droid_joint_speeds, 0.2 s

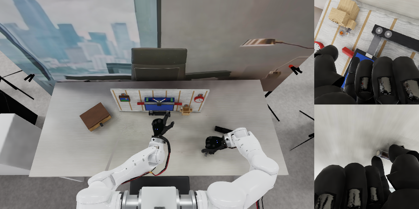R joints -50 -35 6 -51 -110 -42 -83, 291 -311 11, -47 19 -86, -38 -93 0, 19, tips -16 -134 191, -6 -157 189, -19 -118 105, -9 -115 98, 5 -116 88. L joints -106 74 156 -82 25 31 46, 468 -81 141, 46 -83 -30, 89 43 17, 32, tips -22 135 201, -15 169 194, -13 122 113, 1 121 103, 13 122 91. Camera 22 -5 1233, 45 1 -89, -2 -100 -2

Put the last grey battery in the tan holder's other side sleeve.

[0.00, 0.00, 0.00, 0.00, 0.01, 0.01, 0.00, 1.00, 0.025, -0.032, -0.019, 0.013, 0.031, -0.022, 0.000, 0.000, 0.000, 0.000, 0.000, 0.000, 0.000, 0.000, 0.000, 0.00, 0.00, 0.00, 0.00, 0.00, 0.00, 0.00, 0.64, 0.000, 0.000, 0.000, 0.000, 0.000, 0.000, 0.000, 0.000, 0.000, 0.000, 0.000, 0.000, 0.000, 0.000, 0.000]
